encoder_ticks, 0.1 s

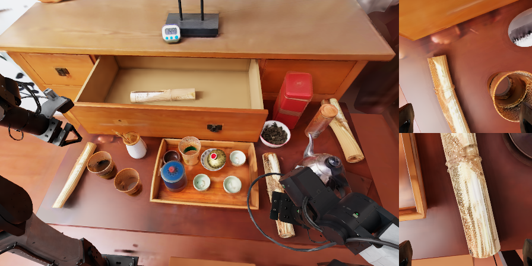R joints 37 57 45 -62 12 43, 176 -221 105, 34 0 -94, -13 -99 -5, 88. L joints 31 103 98 -74 19 50, 347 452 171, 32 -19 -93, -37 -93 6, 88. Camera 13 -1 698, 56 6 -83, 6 -100 -3
2467,2693,2565,1338,2181,2540,88,2399,3215,3160,1203,2264,2615,88

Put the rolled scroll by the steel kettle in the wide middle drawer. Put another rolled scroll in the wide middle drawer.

2461,2654,2534,1342,2170,2458,88,2444,3198,3094,1208,2240,2603,89
